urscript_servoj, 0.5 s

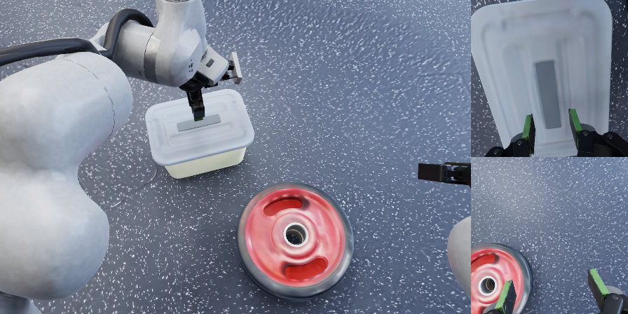R joints -3 -64 -7 -161 -3 127 -5, 351 -358 389, 50 0 -87, 0 -100 0, 88. L joints -19 15 4 -107 -1 122 59, 594 139 219, 0 0 -100, -95 -30 0, 46. Camera 53 14 957, 48 2 -88, 4 -100 0
servoj([-0.0465, -1.1162, -0.1234, -2.8114, -0.0600, 2.2209, -0.0872]) # right
rq_move(0) # right
servoj([-0.3380, 0.2583, 0.0718, -1.8660, -0.0225, 2.1238, 1.0267]) # left
rq_move(122) # left

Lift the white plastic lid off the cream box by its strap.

servoj([-0.3305, 0.3218, 0.0642, -1.9181, -0.0286, 2.2439, 1.0319]) # left
